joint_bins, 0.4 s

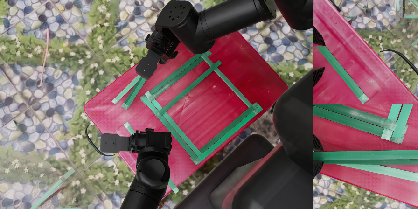R joints -60 -14 103 -60 -3 32 44, 475 -88 46, 10 3 -99, 96 27 10, 14. L joints -23 43 -75 -107 123 -21 71, 277 143 60, 7 2 -100, 69 -73 3, 31. Camera 158 220 1230, 17 -16 -97, -68 -73 0

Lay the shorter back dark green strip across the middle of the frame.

129 112 127 92 127 153 123 20 128 128 128 128 128 128 128 86
